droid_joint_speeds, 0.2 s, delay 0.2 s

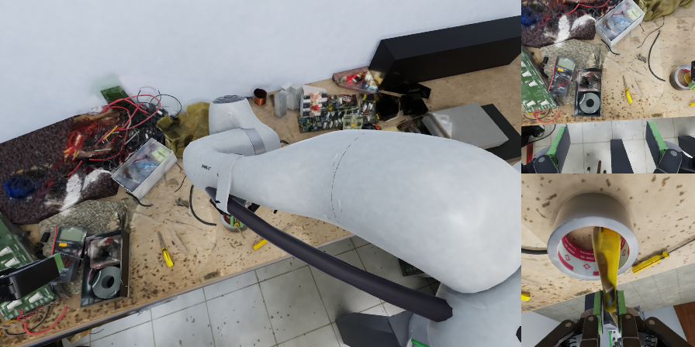R joints 55 35 -23 -99 37 109 39, 424 80 90, -43 14 -89, -39 -92 5, 18. L joints 5 -62 7 -160 1 126 10, 353 388 389, 47 -1 -88, 0 -100 1, 88. Camera 214 77 775, 43 -13 -89, -30 -96 0

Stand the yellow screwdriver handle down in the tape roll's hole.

[0.03, 0.02, -0.04, 0.03, 0.02, -0.04, 0.00, 1.00, 0.00, 0.00, 0.00, 0.00, 0.00, 0.00, 0.00, 0.00]
